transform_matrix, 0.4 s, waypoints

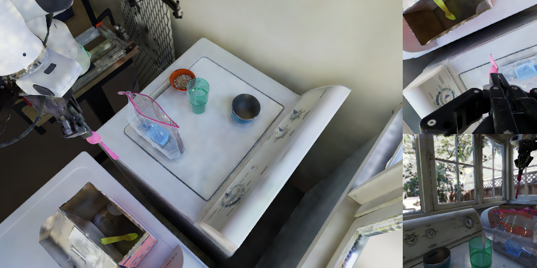R 640 -212 437, 19 1 -98, -90 41 -17, 0. Camera 1019 -249 984, -30 33 -89, 74 67 0
matrix: -0.399 -0.896 0.194 0.640 -0.912 0.409 0.011 -0.212 -0.090 -0.173 -0.981 0.437; gripper: 0.000

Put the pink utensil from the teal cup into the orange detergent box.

matrix: -0.291 -0.904 0.312 0.656 -0.948 0.317 0.035 -0.302 -0.131 -0.286 -0.949 0.427
